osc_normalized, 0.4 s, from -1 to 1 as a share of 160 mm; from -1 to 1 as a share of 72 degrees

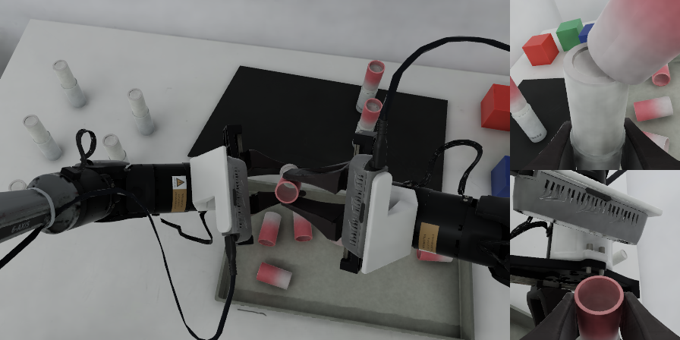R 329 -17 202, 23 92 -31, 68 7 73, 24. L 375 -8 125, 33 -91 -25, -93 -26 -27, 23. Camera 91 -12 681, 47 8 -88, 17 -99 0

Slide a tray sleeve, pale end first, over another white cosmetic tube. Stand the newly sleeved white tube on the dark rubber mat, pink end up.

[0.068, 0.057, 0.017, 0.003, 0.002, -0.002, 0.71, -0.005, -0.002, -0.010, 0.000, 0.000, 0.000, 0.75]
